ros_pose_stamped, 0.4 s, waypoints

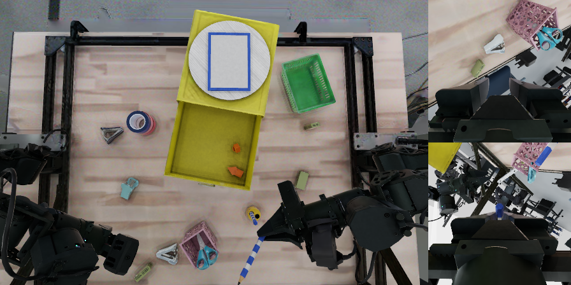R -142 -103 227, -36 89 -27, -70 -45 -55, 9. L -198 194 156, -50 -44 -75, -9 -83 55, 30. Camera 1 3 699, 8 -2 -100, 0 -100 2
right_pose: {position: {x: -0.1423, y: -0.1028, z: 0.2272}, orientation: {x: -0.763, y: 0.227, z: 0.378, w: 0.472}}
right_gripper: {position: 0.0090}
left_pose: {position: {x: -0.1975, y: 0.1942, z: 0.1556}, orientation: {x: 0.928, y: -0.115, z: -0.235, w: 0.265}}
left_gripper: {position: 0.0300}

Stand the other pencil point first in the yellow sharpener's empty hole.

right_pose: {position: {x: -0.1426, y: -0.1029, z: 0.2275}, orientation: {x: -0.791, y: -0.085, z: 0.155, w: 0.585}}
right_gripper: {position: 0.0000}
left_pose: {position: {x: -0.1974, y: 0.1942, z: 0.1554}, orientation: {x: 0.928, y: -0.115, z: -0.236, w: 0.265}}
left_gripper: {position: 0.0304}
